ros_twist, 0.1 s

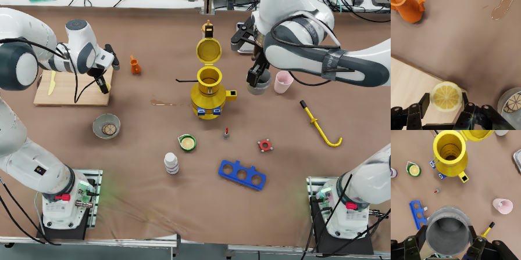R 300 -171 364, 0 -1 -100, 83 -56 1, 70. L 441 447 78, -3 1 -100, -88 -48 2, 56. Camera -285 17 1158, 44 2 -90, 3 -100 -1

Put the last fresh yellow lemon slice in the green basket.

right_twist: {linear: {x: 0.000, y: 0.000, z: 0.000}, angular: {x: 0.00, y: 0.00, z: 0.00}}
right_gripper: {position: 0.030}
left_twist: {linear: {x: -0.052, y: -0.094, z: 0.008}, angular: {x: 0.00, y: -0.02, z: -0.21}}
left_gripper: {position: 0.045}
